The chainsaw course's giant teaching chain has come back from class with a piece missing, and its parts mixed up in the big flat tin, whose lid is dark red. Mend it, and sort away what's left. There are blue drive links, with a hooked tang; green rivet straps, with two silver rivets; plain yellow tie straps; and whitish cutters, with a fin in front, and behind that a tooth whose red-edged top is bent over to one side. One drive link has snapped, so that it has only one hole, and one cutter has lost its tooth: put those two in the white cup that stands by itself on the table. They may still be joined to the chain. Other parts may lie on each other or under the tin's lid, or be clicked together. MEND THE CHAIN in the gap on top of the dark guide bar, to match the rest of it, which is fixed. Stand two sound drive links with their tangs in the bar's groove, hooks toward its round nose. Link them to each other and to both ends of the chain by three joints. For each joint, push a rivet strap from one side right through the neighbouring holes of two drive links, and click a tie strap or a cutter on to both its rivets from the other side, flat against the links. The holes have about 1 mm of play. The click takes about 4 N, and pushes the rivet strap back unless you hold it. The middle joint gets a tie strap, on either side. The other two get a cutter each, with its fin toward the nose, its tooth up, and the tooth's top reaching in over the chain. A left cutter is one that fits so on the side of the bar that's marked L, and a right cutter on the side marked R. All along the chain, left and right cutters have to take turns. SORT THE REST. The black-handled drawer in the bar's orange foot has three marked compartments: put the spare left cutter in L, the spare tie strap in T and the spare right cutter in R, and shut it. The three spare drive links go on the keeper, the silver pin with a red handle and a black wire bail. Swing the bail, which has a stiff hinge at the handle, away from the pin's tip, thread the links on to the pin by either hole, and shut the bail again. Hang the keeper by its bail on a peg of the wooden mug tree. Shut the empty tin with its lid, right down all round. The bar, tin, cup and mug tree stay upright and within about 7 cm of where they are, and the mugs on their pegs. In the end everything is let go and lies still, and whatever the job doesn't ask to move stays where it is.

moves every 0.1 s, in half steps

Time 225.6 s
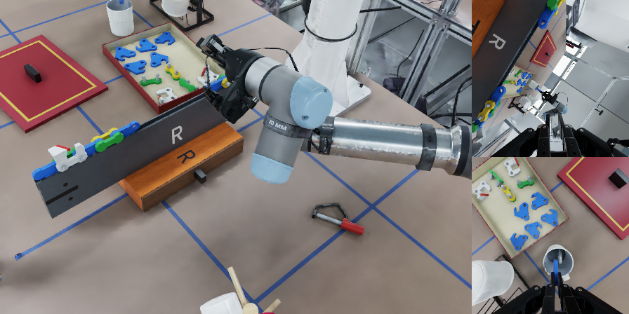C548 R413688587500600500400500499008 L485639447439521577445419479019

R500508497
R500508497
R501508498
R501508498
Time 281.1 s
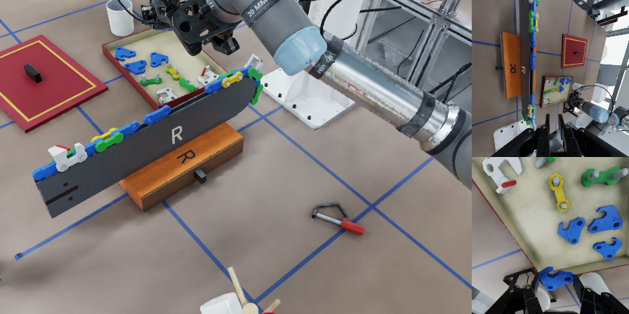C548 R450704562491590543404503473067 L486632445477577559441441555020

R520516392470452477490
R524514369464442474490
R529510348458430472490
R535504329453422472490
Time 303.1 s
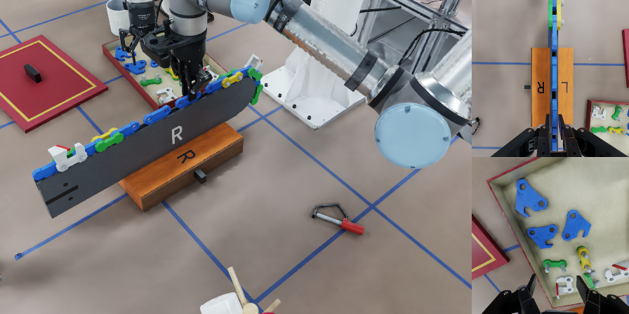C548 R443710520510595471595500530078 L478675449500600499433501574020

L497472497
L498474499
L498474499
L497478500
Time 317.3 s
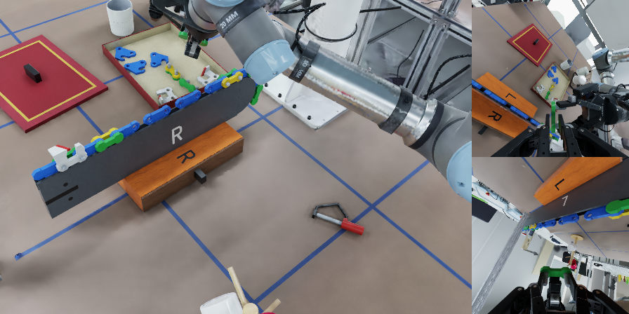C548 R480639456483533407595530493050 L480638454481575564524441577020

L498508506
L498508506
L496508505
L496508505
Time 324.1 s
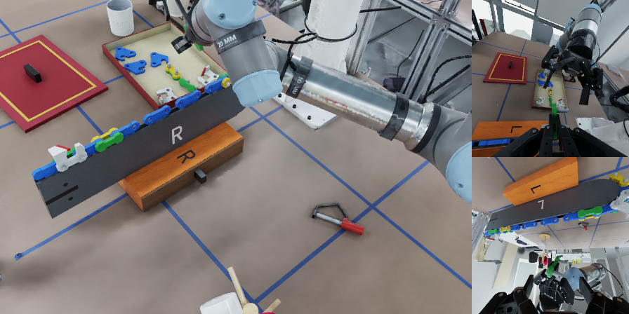C548 R478635464532542415594500535086 L479641457477568570578470555008

L500502500493540547492
L500502500494540550492
L500502500494540550492
L502502501494540550492
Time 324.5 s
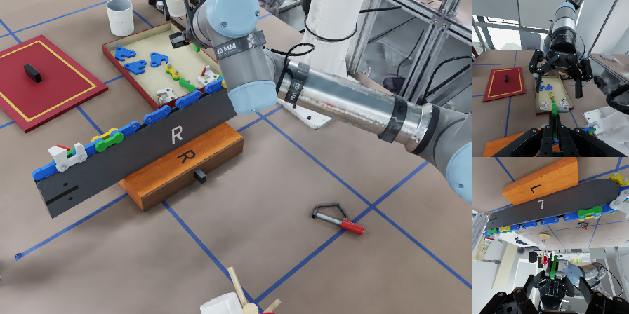C548 R477635464532542415593500536086 L479641457475565572590489542008

L502502501492540552492
L502502501492540552492
L502502501492540554492
L502502501492540554492
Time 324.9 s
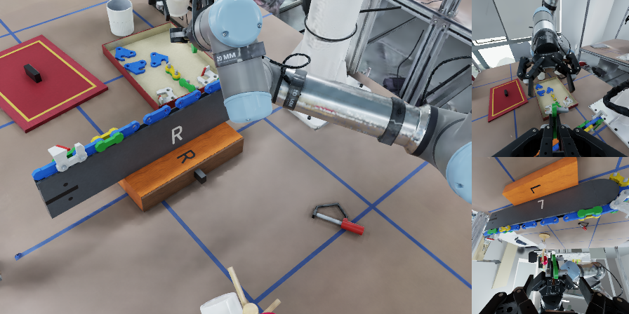C548 R477635464532542415593500536086 L480641457474562574596507528008

L502500501492538554492
L500500503492538554492
L500500503492536554492
L499500502491536556492
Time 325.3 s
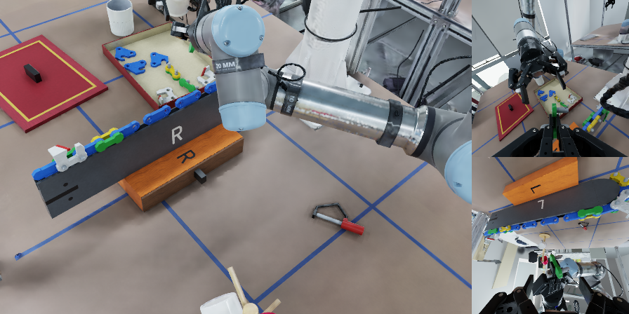C548 R477635464532542415593500536086 L480641457472557577594532510008

L499500502491536556492
L499500502491536556492
L500500503491534556492
L500500503491534556491
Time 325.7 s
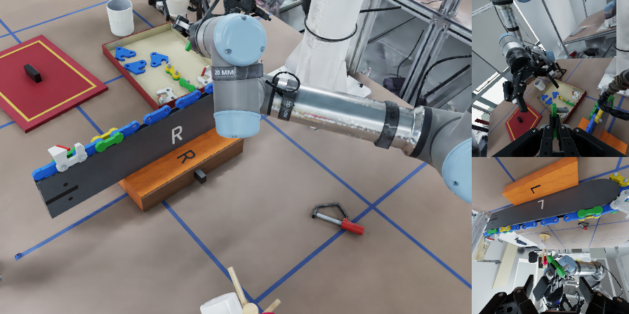C548 R477635464532542415593500536086 L480641458471554579584554495008

L500500503488534556492
L500500503488532556492
L502500501490532557492
L502500501490532557492
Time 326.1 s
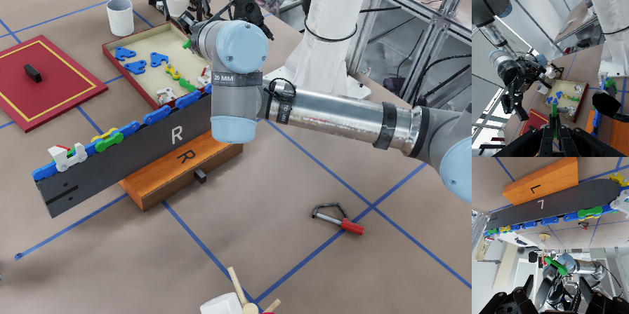C548 R477635464532542415593500536086 L480641458470550581568571481008

L502500501490530557492
L500500503488530559492
L499500502488530559492
L499502502488530559492
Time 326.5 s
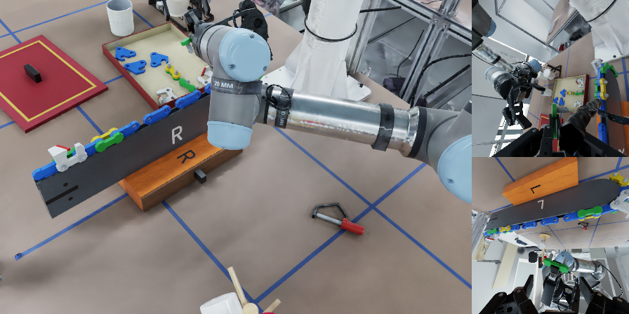C548 R477635464532542415593500536086 L480641458469547583549583472008

L499500502488530559492
L500500503488528559491
L500500503493522544492
L502500501495514530492
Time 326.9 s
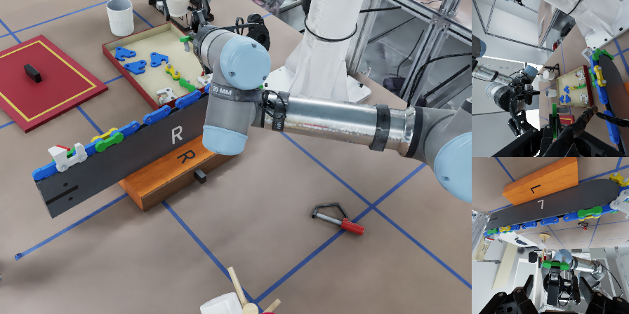C548 R478635464532542415593500536086 L480641458468543585522590463008

L500500500498508517492
L500500500498504509492
hold
hold
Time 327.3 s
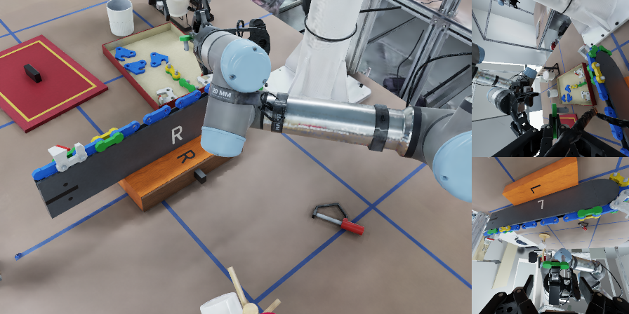C548 R478635464532542415593500536086 L480641458468542585516591461008

hold
hold
hold
R502506494500500500490
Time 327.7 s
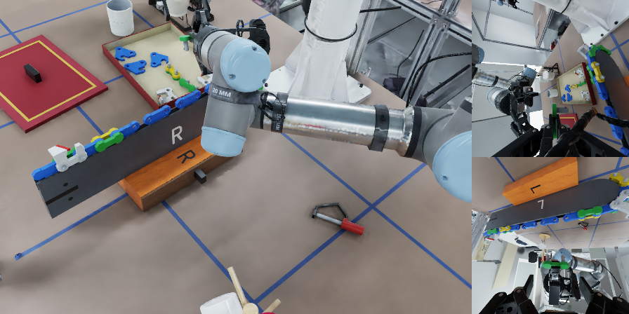C548 R478635464532542415593500536086 L480641458468542585515591461008

R505510488500500497490
R507514485500500497490
R509516481
R509514481
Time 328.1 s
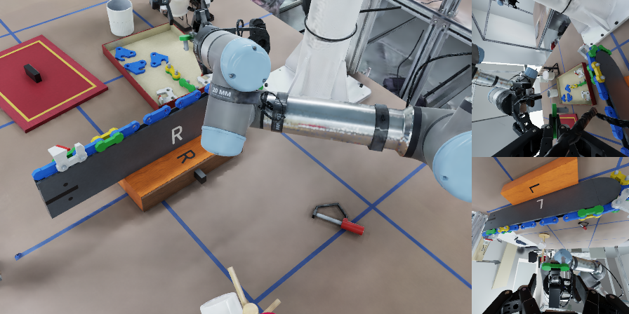C548 R478636462533541415593499536076 L480641458468542585515591461008

R509514481
R509512481
R507510482
R506510484
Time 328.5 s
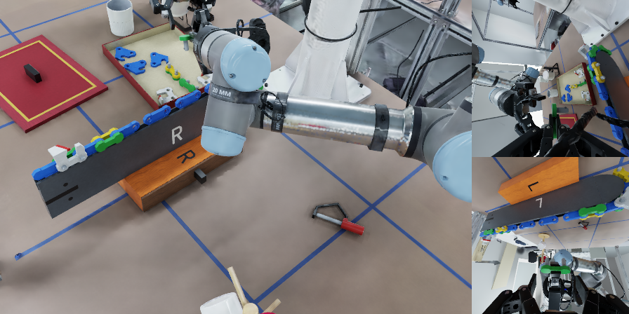C548 R479638460533541415593499536076 L480641458468542585515591461008

R506508484
R505508488
R505508488
R504506490
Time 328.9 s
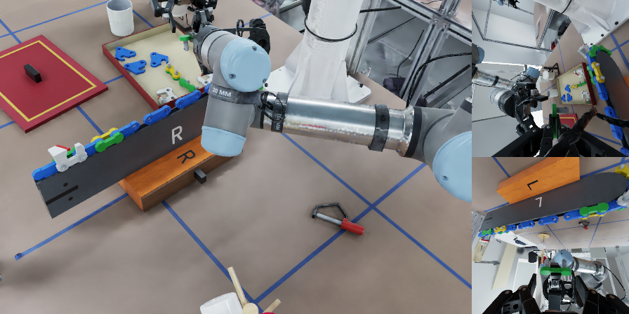C548 R480638459533541415593499536076 L480641458468542585516591461008

R504506490
R504506490
R504506490
R502506491
